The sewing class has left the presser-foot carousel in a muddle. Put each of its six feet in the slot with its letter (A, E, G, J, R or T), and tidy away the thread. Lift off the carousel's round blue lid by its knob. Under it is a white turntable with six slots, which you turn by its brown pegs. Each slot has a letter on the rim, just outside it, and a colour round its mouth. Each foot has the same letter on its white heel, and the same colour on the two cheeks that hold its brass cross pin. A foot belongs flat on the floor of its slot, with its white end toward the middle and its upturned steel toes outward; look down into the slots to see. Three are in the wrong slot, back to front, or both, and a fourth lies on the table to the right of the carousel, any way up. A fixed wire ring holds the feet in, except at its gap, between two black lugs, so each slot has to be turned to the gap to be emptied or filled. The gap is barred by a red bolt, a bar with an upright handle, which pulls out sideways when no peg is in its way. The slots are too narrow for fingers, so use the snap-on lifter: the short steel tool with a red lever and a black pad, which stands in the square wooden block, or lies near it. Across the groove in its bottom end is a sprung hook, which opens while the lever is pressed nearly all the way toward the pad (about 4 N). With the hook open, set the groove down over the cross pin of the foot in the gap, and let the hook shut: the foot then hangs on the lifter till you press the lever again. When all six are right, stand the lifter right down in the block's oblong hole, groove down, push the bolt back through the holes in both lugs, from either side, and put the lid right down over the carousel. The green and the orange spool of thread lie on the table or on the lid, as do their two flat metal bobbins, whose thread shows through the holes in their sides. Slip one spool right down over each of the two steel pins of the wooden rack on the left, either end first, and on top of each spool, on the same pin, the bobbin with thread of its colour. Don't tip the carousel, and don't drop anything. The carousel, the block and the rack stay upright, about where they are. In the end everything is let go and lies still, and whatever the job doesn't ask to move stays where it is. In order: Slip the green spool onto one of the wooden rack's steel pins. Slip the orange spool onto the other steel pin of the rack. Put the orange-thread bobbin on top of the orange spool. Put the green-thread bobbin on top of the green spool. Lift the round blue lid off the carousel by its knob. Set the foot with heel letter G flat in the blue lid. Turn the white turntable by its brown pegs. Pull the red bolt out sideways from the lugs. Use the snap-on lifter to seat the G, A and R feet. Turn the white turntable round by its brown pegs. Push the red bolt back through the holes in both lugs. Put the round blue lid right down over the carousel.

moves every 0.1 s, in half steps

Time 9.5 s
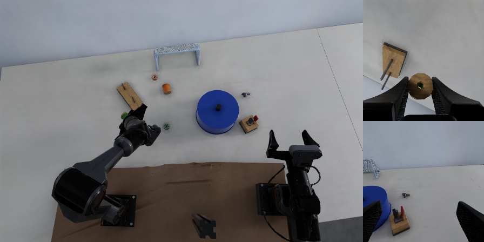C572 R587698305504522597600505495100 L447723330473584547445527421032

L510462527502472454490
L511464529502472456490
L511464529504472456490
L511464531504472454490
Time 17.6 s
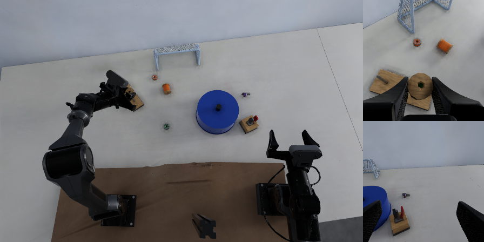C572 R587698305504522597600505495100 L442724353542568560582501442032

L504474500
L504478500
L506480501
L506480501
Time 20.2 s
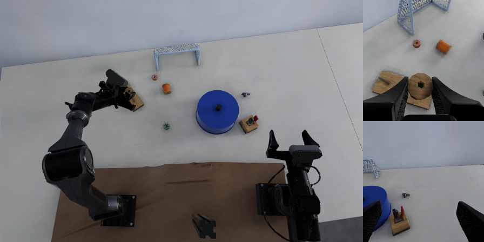C572 R587698305504522597600505495100 L442723353542568560581502441032

L502510500
hold
hold
hold
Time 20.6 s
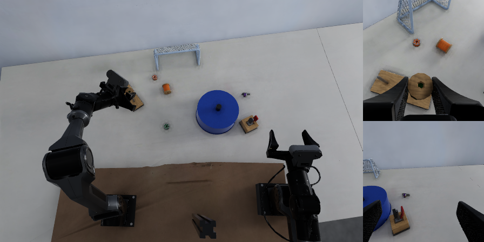C572 R587698305504522597600505495100 L442723353542568560581502441032

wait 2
L500504500
L498508500
L500512500
L500516500
L498514500
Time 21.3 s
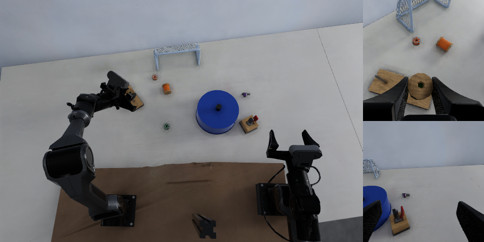C572 R587698305504522597600505495100 L443725353542568560581502441032

L498514500
L500514500
L500512502
L498514502
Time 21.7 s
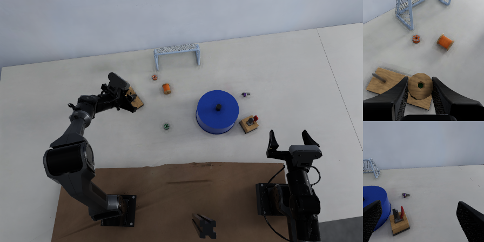C572 R587698305504522597600505495100 L443728353542568560581502441032

L500514502
L500512500
L498514500
L498514500
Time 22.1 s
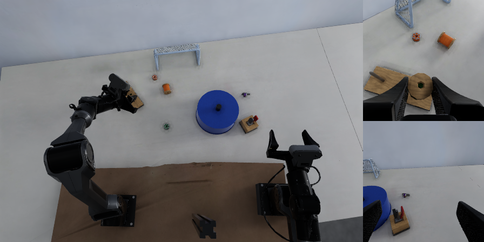C572 R587698305504522597600505495100 L443730353542568560581502441032

L498512500
L500514500
L500516500
L498516500
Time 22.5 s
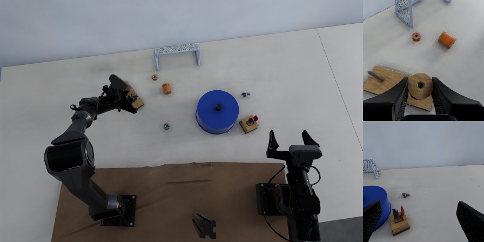C572 R587698305504522597600505495100 L443731353542567561581502441032

L498522500
L496526498
L496528496
L497532494
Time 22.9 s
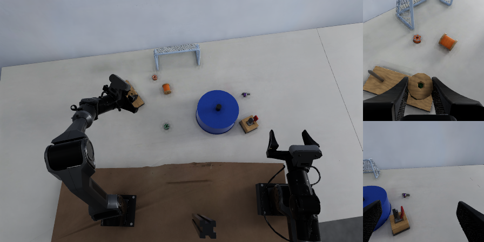C572 R587698305504522597600505495100 L443731354543566562581502442032

L500500500500500500490
L500500500
L500504498
L500504498
L500488498
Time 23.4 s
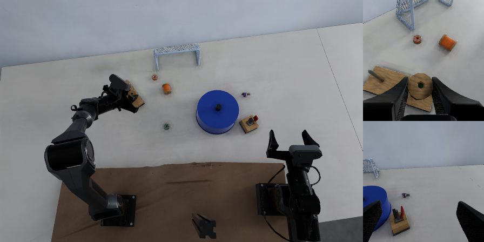C572 R587698305504522597600505495100 L443731354543565562582502442032

L500472498
L500458498
L500444500
L502444502
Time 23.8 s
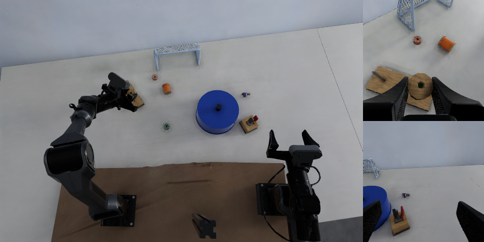C572 R587698305504522597600505495100 L443727354542567561582501443032

L502450502
L502462502
L502468502
L502474500
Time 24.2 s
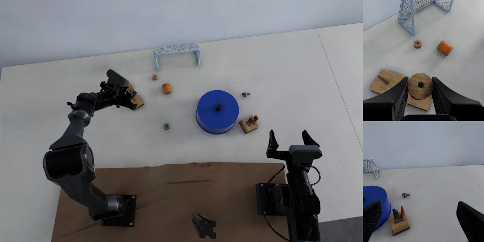C572 R587698305504522597600505495100 L443724354542567561582501443032

L502478500
L502480500
L502482502
L502482502
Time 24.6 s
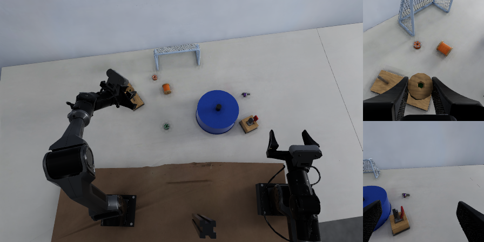C572 R587698305504522597600505495100 L443723354542567561582501442032

L500486502
L500492500
hold
hold
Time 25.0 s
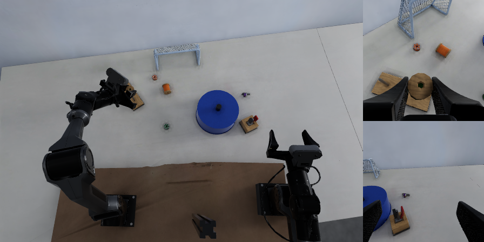C572 R587698305504522597600505495100 L443721354543566562581502442032

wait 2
L494496499496500502490
L492492497494498501490
L494500497494498501490
L496510498
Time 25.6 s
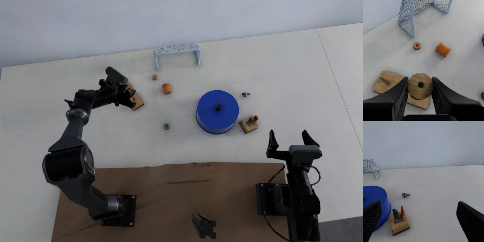C572 R587698305504522597600505495100 L443720354542568560581501442032

L498512500
L498516500
L498522500
L498524500
